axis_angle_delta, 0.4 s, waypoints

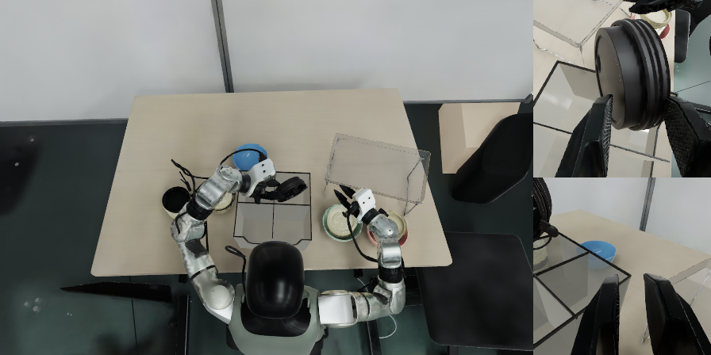R 330 -173 239, 76 64 -12, 65 -75 10, 18. L 296 0 290, 16 -82 -55, -96 -25 11, 34. Camera -122 11 1078, 50 3 -86, 5 -100 -1

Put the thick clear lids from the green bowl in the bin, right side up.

right position: 0.4 -1.9 -2.7; rotation: -0.54 0.84 -0.07 8.5; gripper: 1.8
left position: -1.6 3.9 -0.9; rotation: 0.86 -0.34 -0.37 12.4; gripper: 0.0
